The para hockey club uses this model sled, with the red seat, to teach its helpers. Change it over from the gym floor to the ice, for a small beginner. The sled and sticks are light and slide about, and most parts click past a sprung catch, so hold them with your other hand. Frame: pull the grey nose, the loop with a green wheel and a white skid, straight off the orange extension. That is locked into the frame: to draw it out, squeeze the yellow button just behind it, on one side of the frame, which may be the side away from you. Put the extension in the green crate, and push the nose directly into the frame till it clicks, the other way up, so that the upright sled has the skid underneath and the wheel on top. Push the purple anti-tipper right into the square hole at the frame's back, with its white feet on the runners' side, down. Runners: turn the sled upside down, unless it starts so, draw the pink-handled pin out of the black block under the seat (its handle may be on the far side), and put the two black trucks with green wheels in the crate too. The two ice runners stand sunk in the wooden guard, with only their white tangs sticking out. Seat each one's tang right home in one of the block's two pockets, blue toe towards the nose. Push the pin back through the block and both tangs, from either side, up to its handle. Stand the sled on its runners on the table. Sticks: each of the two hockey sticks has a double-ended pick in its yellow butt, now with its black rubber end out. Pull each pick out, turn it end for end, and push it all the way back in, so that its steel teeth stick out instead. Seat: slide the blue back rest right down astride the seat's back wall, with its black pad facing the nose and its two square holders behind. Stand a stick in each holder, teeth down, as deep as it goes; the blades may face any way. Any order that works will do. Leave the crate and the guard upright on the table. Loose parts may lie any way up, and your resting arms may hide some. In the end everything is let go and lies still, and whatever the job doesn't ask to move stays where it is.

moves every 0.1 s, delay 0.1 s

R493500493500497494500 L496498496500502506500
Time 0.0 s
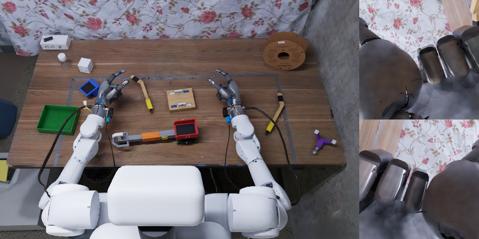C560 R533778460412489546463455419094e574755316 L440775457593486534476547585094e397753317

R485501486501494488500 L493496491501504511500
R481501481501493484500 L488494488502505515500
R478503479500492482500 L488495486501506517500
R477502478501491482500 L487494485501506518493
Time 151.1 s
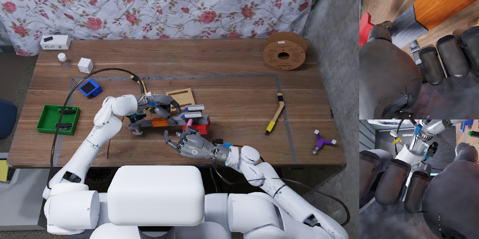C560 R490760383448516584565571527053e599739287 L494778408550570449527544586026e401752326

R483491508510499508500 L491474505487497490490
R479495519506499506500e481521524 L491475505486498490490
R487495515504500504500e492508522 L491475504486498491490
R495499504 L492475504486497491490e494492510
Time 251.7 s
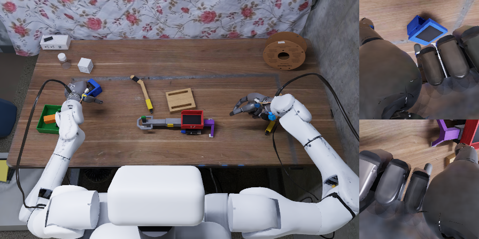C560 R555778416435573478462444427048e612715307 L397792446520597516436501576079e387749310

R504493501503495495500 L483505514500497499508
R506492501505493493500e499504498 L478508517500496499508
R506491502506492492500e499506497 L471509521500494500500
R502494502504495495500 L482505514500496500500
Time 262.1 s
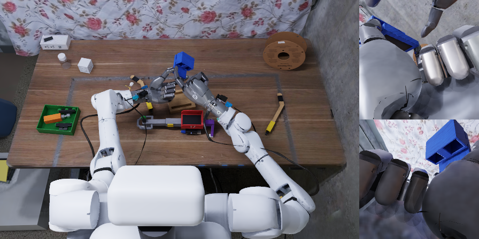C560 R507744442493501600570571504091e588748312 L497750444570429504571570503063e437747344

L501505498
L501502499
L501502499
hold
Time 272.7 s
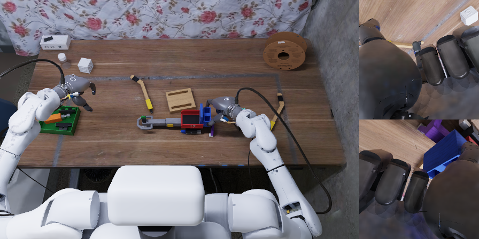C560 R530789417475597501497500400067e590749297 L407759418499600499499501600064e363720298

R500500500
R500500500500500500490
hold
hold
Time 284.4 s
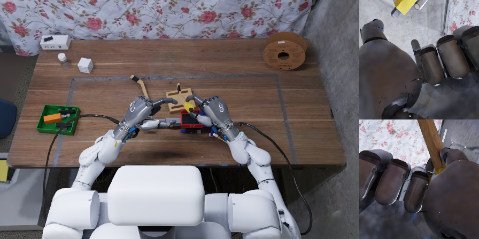C560 R502750408415526546487574434012e576758293 L491734390593532519509433574055e403760291

R487499499499500507490
R490498499500500506490
R491499500500500504490
R492498500500500504490
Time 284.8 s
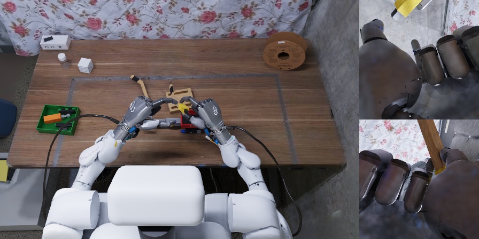C560 R497750407413520545482572433012e570760293 L491734390593532519509433574055e403760291

R494497500500501504490
R494498500499501504490
R493499500499500504490e498501501
R495498500e500500503
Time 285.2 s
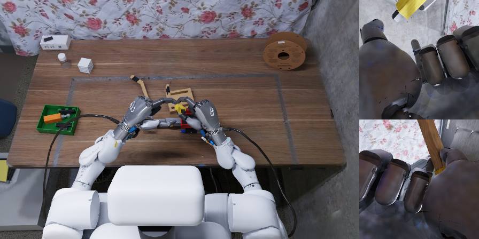C560 R494750407412515545477570433012e568761293 L491734390593532519509433574055e403760291

hold
R502498501
R502498501
R502498501
R501498501
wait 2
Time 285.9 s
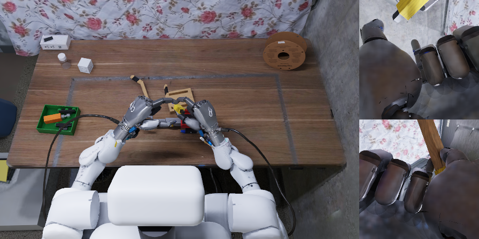C560 R493750407412515545477570432012e568761293 L491734390593532519509433574055e404760291

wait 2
L507503501500500500486
L513505503499500500486
L514505503
L509504502
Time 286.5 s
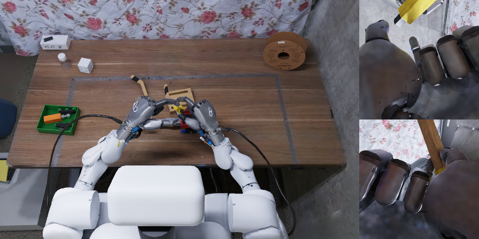C560 R493750407412515545477570433012e568761293 L495735391593532518508433574040e405760291

L507504502500500501489
L507504503500500501489
L507503502
L507503502
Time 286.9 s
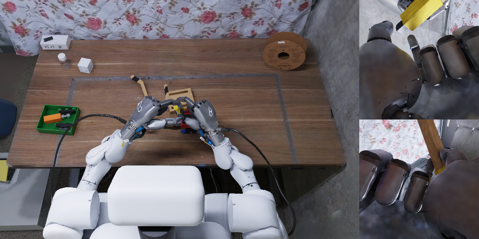C560 R493750407412515545477570433012e568761293 L498736391593533518509434574029e407761293

L507503502
L507503502
L504502502499500500471
L501502501499500500471
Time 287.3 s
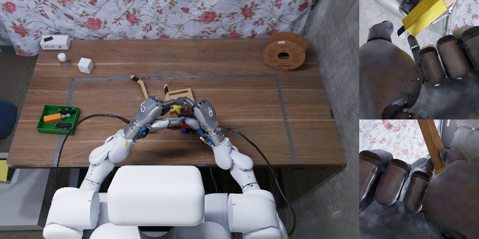C560 R493750407412515545477570433012e568761293 L500737392593532517509434574009e408761293

L500502501500500501493
L500502501500500501493
L500502501500500501493
L499502501
L499502501
L500502501
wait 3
L501498496
L503494492
L506488485
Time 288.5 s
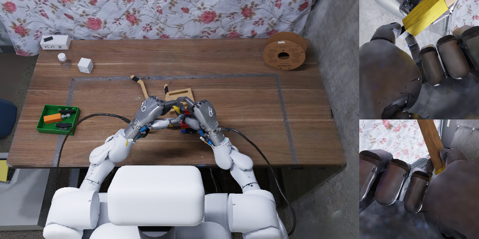C560 R493750407412515545477570433012e568761293 L501736392592534518510434575009e409761292

L509483479
L512479472
R501502501 L514476470
R501502501 L510483479
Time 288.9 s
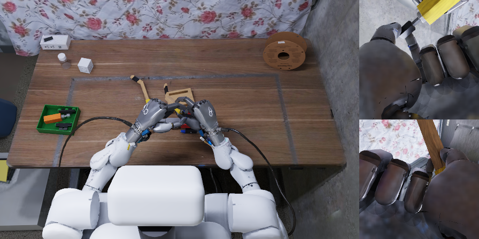C560 R493749407412514545477570433012e568761293 L504730384592534518510434575009e409761286

L504491490
L501496497
L500496498
L500496498
L501496498
L500497498
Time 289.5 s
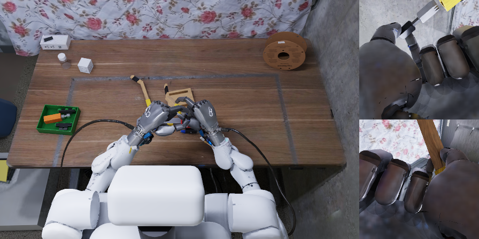C560 R494750407412515545477570433012e568761293 L505729382592534518510434575009e410761283

L500498499
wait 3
L493499494498499506493
L485498489497497512493
L479500487497496517493
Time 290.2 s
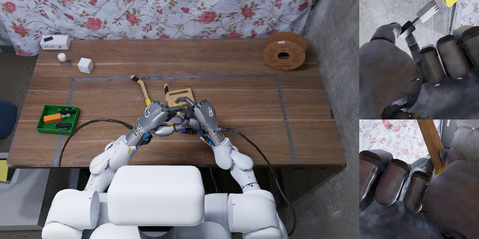C560 R494750407412515545477570433012e568761293 L503728379589541518514437576009e407759280

L477503486496496519493
L475507488496496519493
L475510490496496519493
L475518494496496520493
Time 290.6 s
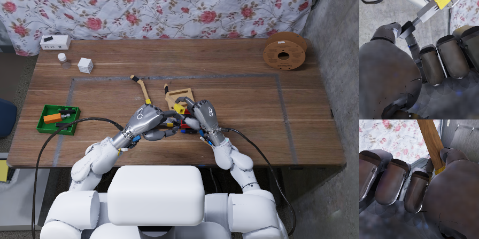C560 R494750407412515545477570433012e568761293 L494731374574564518525448581009e397754273

L476523495496496520493
L478528499496497517493
L481530502497497515493
L483529504497497513493
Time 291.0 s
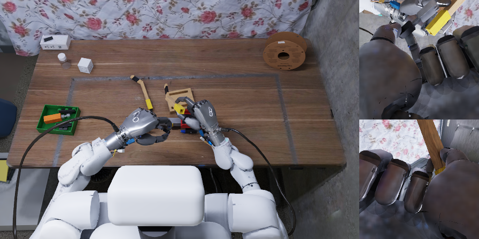C560 R494750407412515545477570433012e568761293 L485742374555582517533460585009e391749270

L487528504498498511493
L487532507498498511493
L487536507497498510493
L491524505498499507493
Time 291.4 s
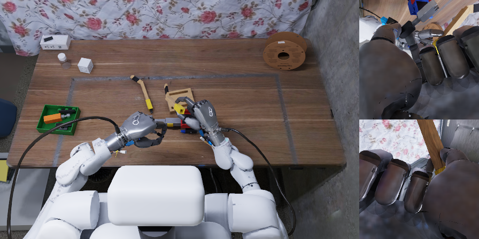C560 R494750407412515545477570433012e568761293 L480754376542589516536467587009e388747271

L493524506498499506493
L491531510498498507493
L490536510497498507493
L494524507498499505493
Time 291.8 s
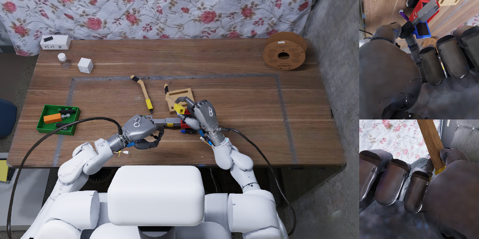C560 R494750407412515545477570433012e568761293 L477765378533593514537473589009e387747273

L494523507499499505493
L492530509499499507493
L491536510498499507493
L494524507498499505493
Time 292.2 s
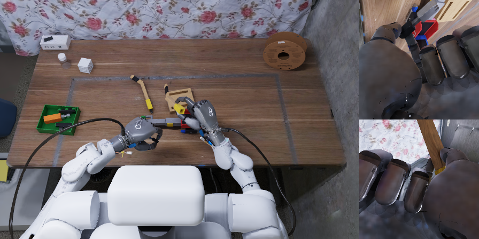C560 R494750407412515545477570433012e568761293 L474776382525596513538478590009e386748275

L494524507498499505493
L492530510499499506493
L491535511498498507493
L494524507498499505493
